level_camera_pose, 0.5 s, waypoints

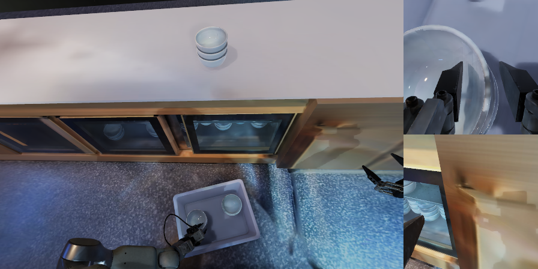R 479 651 244, -33 25 91, 94 0 35, 101. L -103 1234 112, 46 72 52, 52 26 -82, 33. Camera 1329, -8 87 48, 100 9 0
R620663311467525591594500535101 L474808278546572552552526418033

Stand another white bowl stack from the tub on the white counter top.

L474808278547572552551525418000
